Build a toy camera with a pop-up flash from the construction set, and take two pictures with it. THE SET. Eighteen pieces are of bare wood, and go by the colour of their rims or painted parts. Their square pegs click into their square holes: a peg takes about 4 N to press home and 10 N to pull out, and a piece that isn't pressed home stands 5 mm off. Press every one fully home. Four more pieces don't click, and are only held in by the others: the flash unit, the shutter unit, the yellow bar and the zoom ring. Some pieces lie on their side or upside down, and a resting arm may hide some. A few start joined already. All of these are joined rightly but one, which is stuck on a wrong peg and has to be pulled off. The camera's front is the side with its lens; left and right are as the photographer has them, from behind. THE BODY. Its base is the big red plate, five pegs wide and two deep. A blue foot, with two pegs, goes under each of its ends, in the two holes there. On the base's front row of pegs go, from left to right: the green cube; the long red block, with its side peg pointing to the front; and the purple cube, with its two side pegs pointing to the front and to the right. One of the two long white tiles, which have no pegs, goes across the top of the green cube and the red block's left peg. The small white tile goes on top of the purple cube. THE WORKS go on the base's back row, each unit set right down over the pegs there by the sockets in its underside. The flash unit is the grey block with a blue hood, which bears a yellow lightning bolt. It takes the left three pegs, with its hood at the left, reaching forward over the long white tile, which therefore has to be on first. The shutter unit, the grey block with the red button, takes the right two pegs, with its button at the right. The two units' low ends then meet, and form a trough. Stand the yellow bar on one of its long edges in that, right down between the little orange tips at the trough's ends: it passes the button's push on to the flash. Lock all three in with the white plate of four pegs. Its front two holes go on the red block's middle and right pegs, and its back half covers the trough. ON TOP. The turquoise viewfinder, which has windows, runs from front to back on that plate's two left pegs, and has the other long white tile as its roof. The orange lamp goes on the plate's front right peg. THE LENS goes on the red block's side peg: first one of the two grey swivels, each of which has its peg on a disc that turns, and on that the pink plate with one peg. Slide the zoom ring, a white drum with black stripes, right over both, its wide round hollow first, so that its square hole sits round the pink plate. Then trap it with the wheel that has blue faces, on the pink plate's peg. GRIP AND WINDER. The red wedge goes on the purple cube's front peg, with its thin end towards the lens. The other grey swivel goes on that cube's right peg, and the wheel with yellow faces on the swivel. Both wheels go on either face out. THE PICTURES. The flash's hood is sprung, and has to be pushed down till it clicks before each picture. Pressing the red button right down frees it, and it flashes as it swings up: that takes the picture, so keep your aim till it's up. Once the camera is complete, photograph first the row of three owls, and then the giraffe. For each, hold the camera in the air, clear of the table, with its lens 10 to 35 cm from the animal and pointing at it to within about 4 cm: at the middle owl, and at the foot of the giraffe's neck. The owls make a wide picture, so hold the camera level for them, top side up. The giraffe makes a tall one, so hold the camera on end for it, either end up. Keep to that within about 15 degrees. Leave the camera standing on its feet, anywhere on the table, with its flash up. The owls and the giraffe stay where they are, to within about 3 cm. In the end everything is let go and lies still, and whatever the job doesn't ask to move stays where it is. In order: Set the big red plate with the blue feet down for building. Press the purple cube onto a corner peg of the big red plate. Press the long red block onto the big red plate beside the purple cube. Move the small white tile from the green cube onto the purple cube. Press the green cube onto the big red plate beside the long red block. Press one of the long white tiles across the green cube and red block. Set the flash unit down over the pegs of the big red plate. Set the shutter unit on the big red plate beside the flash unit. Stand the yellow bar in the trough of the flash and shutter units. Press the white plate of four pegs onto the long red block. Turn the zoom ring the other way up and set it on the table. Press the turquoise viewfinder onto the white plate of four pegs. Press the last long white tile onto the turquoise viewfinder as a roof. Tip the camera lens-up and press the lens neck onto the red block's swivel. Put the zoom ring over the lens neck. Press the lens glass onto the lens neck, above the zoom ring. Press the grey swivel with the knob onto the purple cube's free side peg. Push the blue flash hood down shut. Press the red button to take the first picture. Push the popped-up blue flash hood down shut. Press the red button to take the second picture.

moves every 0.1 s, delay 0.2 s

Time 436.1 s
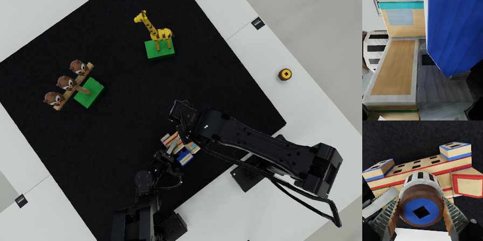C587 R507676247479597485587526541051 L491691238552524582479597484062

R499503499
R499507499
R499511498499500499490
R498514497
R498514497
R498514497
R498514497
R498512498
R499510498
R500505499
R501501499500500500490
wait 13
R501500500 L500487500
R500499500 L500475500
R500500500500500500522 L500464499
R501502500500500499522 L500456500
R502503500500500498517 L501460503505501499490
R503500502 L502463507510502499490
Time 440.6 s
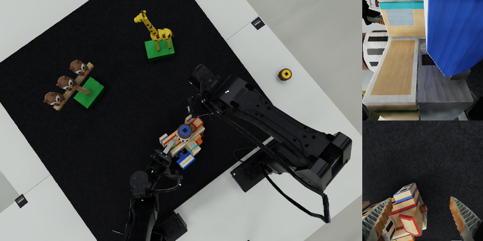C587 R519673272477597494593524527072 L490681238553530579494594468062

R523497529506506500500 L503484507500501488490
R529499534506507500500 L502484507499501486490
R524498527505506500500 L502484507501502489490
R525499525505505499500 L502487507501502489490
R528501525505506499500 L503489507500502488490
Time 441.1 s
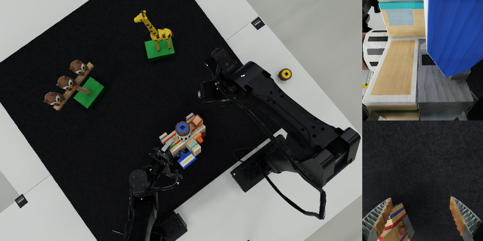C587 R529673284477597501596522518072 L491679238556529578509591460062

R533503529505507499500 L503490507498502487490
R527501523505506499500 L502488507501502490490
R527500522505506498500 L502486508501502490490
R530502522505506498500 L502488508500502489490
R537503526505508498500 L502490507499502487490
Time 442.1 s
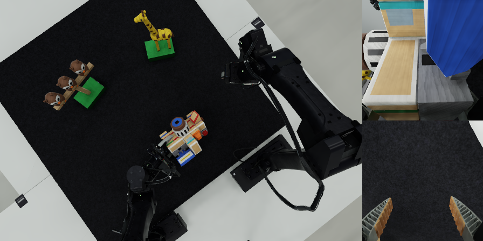C587 R550677300482597513598518503072 L491680240561527574534576445062

R533505515503506497500 L502490506501502490490
R535506515503506497500 L502491505500503490490
R542507515504508496500 L502491506499503488490
R534505512503506497500 L501489506501503491490
R534505511503506496500 L502489506501503491490
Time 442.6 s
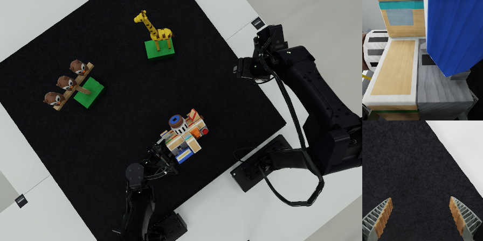C587 R564679306486597517599516494072 L492681241564525572545564438062

R537505511503506496500 L502490505500503491490
R543507511503508496500 L502492505499503489490
R536506508502506497500 L501492504501503492490
R535506506502506496500 L501493504500503491490
R537506505503506496500 L501492505500503491490
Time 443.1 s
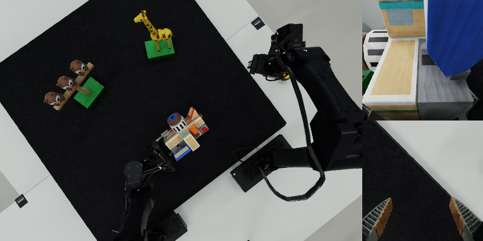C587 R578682309491597521598512484072 L492681241567524570553551432062

R544508505503507496500 L502492505499503489490
R536506505502506496500 L501492504501503492490
R536506504502506496500 L501492504501503492490
R538507502502506495500 L501492504500503492490
R543509500502507495500 L501493504499504490490
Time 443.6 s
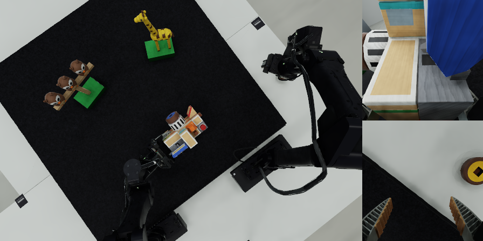C587 R592685310497597523597509476072 L492682242569522568560536428062

R537507500502506496500 L501493503501503493490
R531507500502505496500 L501494503500503492490
R527506500502504497500 L501494502500504493490
R526507499501504497500 L501494503500504493490
R525506499501504497500 L501495503501504494490
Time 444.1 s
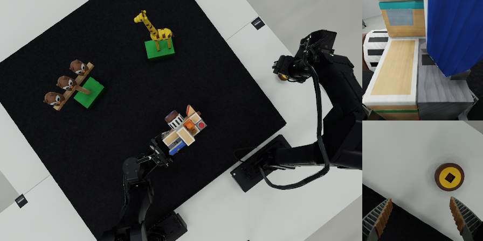C587 R604688310502597525595506469072 L492683242572521567563520425062

R520504500501503497500 L501495502503503496490
R515505500501503498500 L501496501503503496490
R513505500501502498500 L501495501503503496490
R513507499500502498500 L500495502503503496490
R513507499500502498500 L500495502503504496490
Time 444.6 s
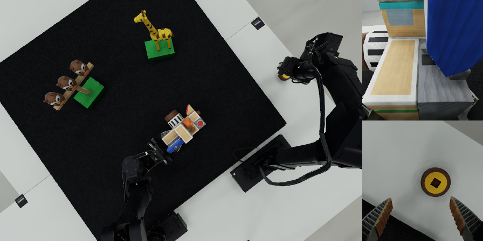C587 R610691309505597525594504465072 L492683242574519565565507424062

R513506500501503498500 L500495502503504496490
R513506499501503498500 L501495502503504496490
R511504500501502498500 L501495501505503498490
R509502500 L501495501506503500490
R507500501 L501494501508503501490
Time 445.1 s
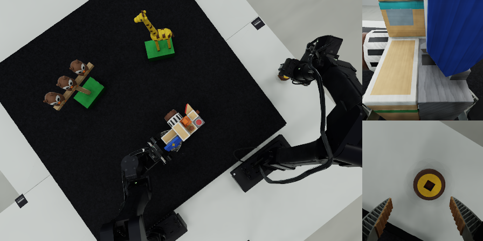C587 R613693308506597525593503464072 L492684243575518563565497424062

R506500500 L501495501509503502490
R506500500 L501495501509503502490
R506500499 L500495501508503502490
R505500499 L500494502507502502490
R503500499 L499494502506501502490
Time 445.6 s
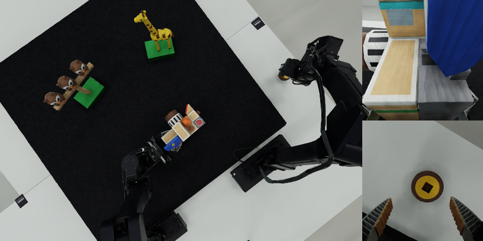C587 R614693309507596526593503464072 L492684242576517562564496423062

L500497502504500502490
hold
L499502500
L500503500
L500503500
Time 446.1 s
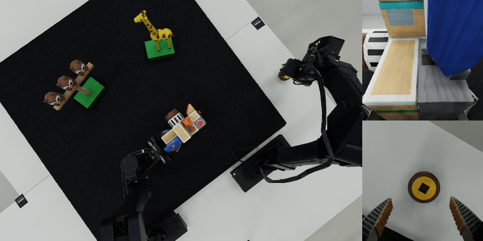C587 R615693309508596526593502463072 L492682243577514562562503422062

L500502500
L499502500
L499502500
L500502500
L500502500
L499502500
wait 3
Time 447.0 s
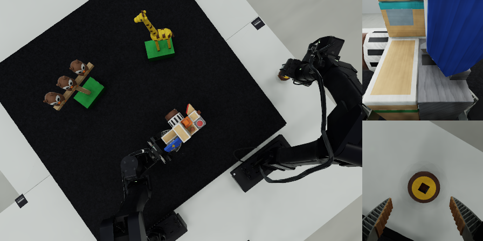C587 R615694308508596526593502463072 L492682243577514562562502422062

hold
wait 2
R502510502500501501500
R503518503
R504523504500502501500
R503521505
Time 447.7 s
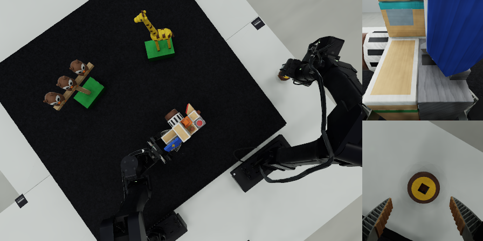C587 R615695309508596525593502463072 L492682243577515562563502422062

R503515507
R502511508
R502510506
R501507505
R500507504
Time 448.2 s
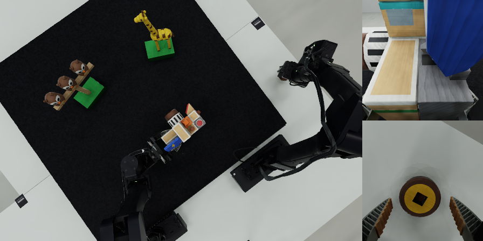C587 R616702309508597525592502462072 L492682243577515562563502422062

R500507504
R500509503
R499509502
R499506502
R499503502
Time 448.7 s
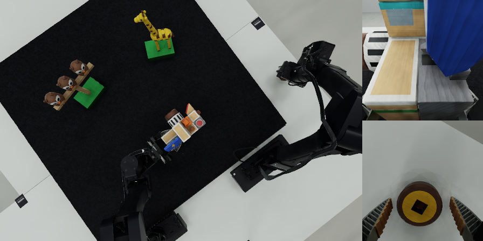C587 R617705310508596525592502462072 L492683243577515562563502422062

R499501502
R499501502
R499501501
R499501501
hold
hold
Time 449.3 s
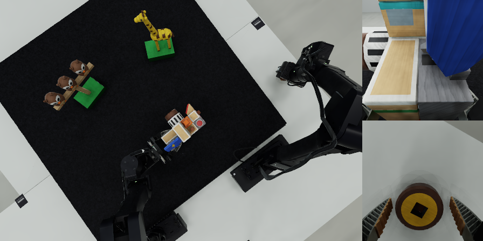C587 R617706310508596525592502462072 L492683243577515562563501422062

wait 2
R500499501500501500460
R500500501500501500460
R500500501500501500478
R500499501500501500480
R500499501500500499480
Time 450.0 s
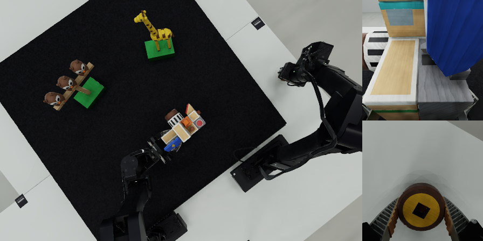C587 R617706310508596525592502461052 L492683243577515562563501422062

R500499501500500499480
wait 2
R501477500
R500455500
R485453499499498505490
R470458498498496510490
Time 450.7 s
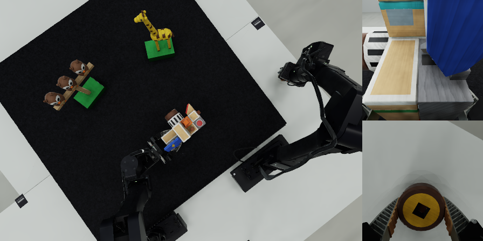C587 R617705310508597524592502460052 L492683243577515562563501422062

R460475493496495514490
R451488486492494517490
R448491484492494519490
R452490487493494518490
R451489487493495518490
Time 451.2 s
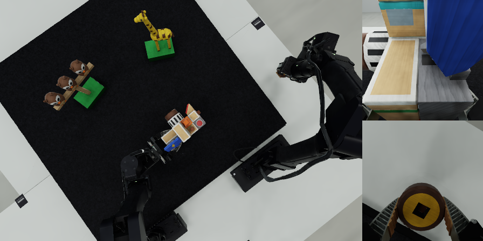C587 R607695310496598521593511464052 L492683243577515562563501422062

R450489486492495519490
R452490485492496518490
R452490483491496519490
R451490481489496519490
R454490481489497518490
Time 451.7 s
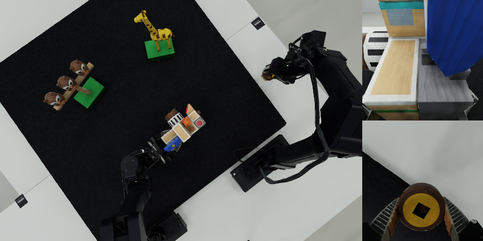C587 R591693307476596512591526468051 L492683243577515562563501422062

R453489479488497519490
R453488477487497519490
R456488478487498518490
R455486476486498518490
R455484474485499519490
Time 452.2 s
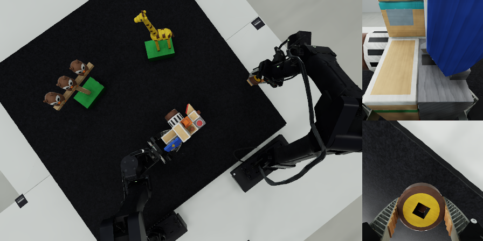C587 R575691301458591499586540468052 L492683243577515562563501422062

R459483476486499517490
R458481475484499518490
R457479474483500518490
R461480475484500517490
R461478473482501517490
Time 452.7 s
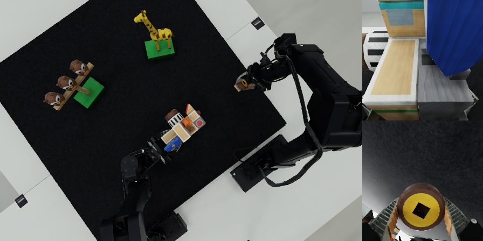C587 R560688294441579484578550463051 L492683243577515562563501422062

R460476472481501517490
R464477475482501515490
R463474474481502515490
R462472474479503515490
R466474476480502514490
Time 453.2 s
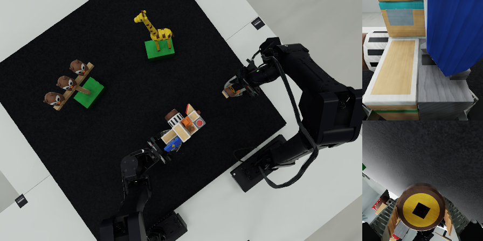C587 R548683287431567472571555455051 L492683243577515562563501422062

R468476476481502513490
R473477478482503511490
R475478480484503510490
R479480480485503508490
R485484483487503507490
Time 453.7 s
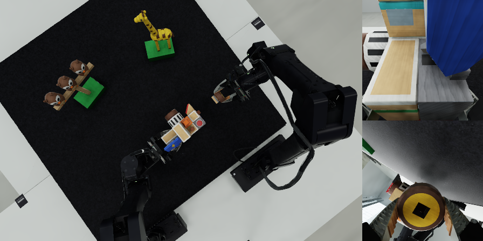C587 R536678281423552462564555446051 L492683243577515562563501422062

R488486483488502506490
R489488484490502505490
R489488484491501504490
R489489484492501504490
R490489487494501504490
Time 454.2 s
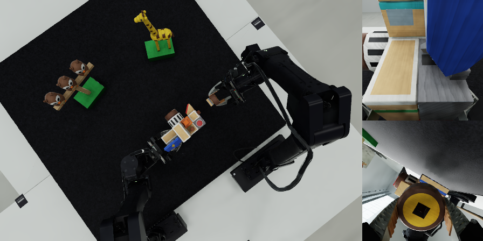C587 R531675277421545459561552440051 L492683243577515562563501422062

R490488487495501505490
R492488489496501505490
R494487490497501504490
R496487492498501504490
R497487493498501504490
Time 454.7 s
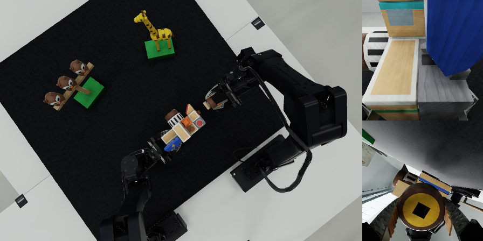C587 R529676275420542457560549437051 L492683243577515562563501422062

R497487493498501504490
R497488492498501504490
R497489493498500503490
R498493495
R500496497
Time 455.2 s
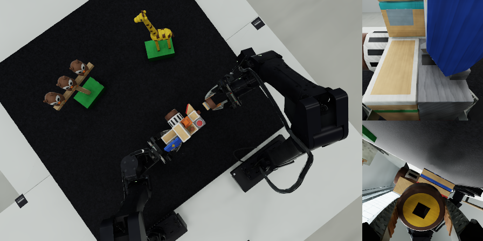C587 R528674274419540457559550436051 L492683243577515562563501422062

R500499498
R501499499
hold
hold
hold
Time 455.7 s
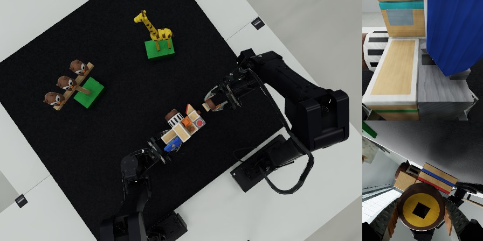C587 R527672273418538456558549435051 L492683243577515562563501422062

hold
hold
R496501500502499501490
R494502499503498501490
R491502499503497502490
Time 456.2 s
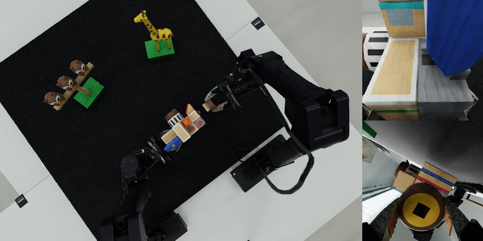C587 R528672273419538456558549435051 L492683243577515562563501422062

R490502499503497502490
R492502501503498502490
R492503501503499502490
R492503501
R493503501
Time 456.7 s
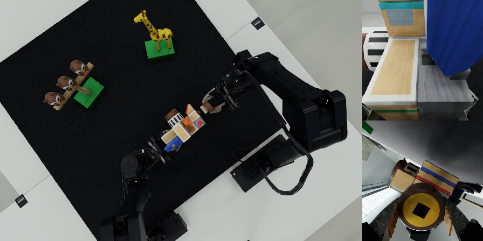C587 R525672271420538454560551438051 L492683243577515562563501422062

R495503500
R498502500
R498502500
hold
hold
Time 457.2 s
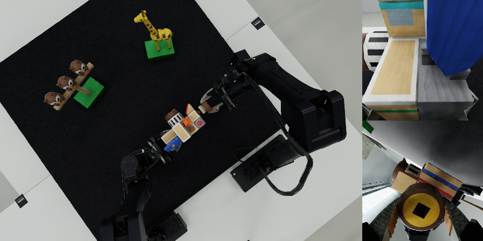C587 R524673271420538454560553439051 L492683243577515562563501422062

hold
hold
hold
hold
hold
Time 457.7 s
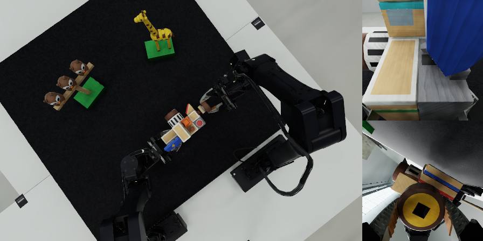C587 R523673271419538455559553439051 L492683243577515562563501422062

hold
R499500498
R498500497500498499490
R497500497
R497500497500497500490
R498500499
hold
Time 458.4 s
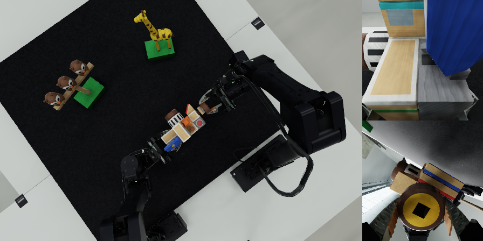C587 R523673270420538454560553440051 L492683243577515562563501422062

R498501500500501500490
R497501499499503500490
R498501499
hold
hold
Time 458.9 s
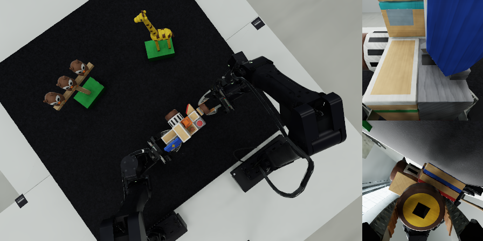C587 R522673269420538454559553439051 L492682243577515562563502422062

hold
hold
R497501497499499500490 L503498501501501500490
R495500493499498501490 L506496501502503500490
R495500490498498501490 L508494501503504500490
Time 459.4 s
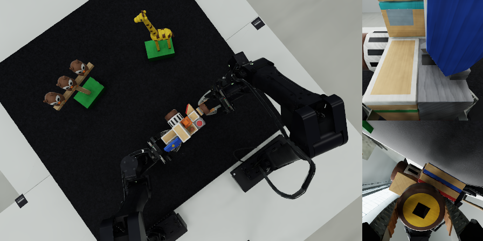C587 R522673269419538455559552438051 L492682243577515562563502422062

R495500488497497501490 L509493501504504500490
R496499489497498500490 L509493501504504500490
R497499491497498500490 L508493502504504501490
R499500495 L506495501503503500490
R500500497498499499490 L503497501502502500490
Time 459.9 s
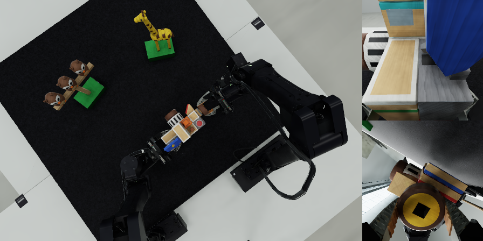C587 R521673268419537454559553439051 L492682243577515562563502422062

R501500500499500499490 L501499501501501500490
R503500502500501499490 L499501501500500500490
R502500502
R502500502
R502500502
R502500502
R502500502
R502500502
R502500501
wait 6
R501501500
R501500501
R500500500500500499522
R499500500500500499522
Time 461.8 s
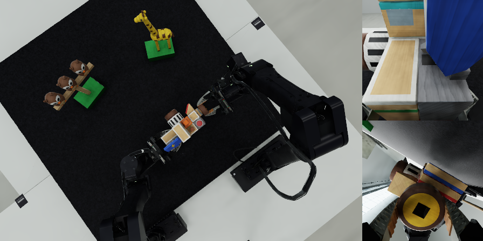C587 R521673268419537455559553439051 L492682243577514562563502422062

R499500500500500499517
hold
R507495502
R513489504
R519484505 L488493502498492502490
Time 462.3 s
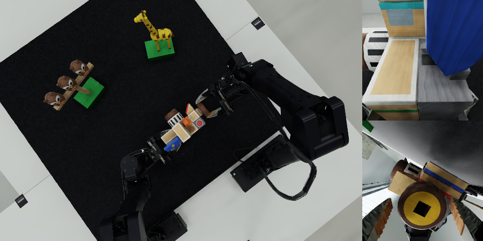C587 R521673268419537455559552438072 L492682243577514562562502422062

R520480506 L477485504496484503490
R511482496501493494500 L466484504494477505490
R502484488500488487500 L458485503494473506490
R493488481500486481460 L457495501493473506490
R488493477499485478460 L459505497491474506490
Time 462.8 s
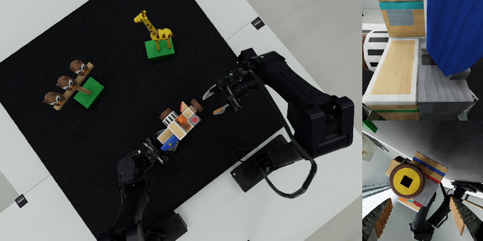C587 R526667271420540455560551438072 L487679244569518570571501430062

R486497476500488475460 L471509496492481504490
R485498479502490473468 L482505497495487504490
R482499480505493472478 L490499499499493503490
R480497481507496472500 L494494499501496503490
R476495481511499473500 L496491499503497503490
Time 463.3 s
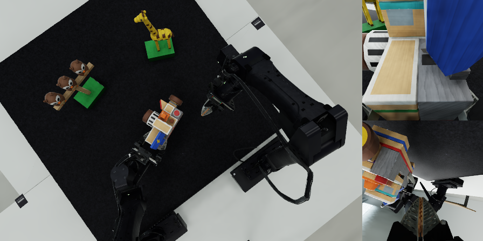C587 R519663263442558443581535453001 L476680243551529581585498448062

R473494482514502474500 L496489499504498503490
R471492483516506478500 L497490500505498503490
R469490485517509482500 L498493500503499502490
R473491491516510486500 L498497500
R471489493516512491500 L498498501
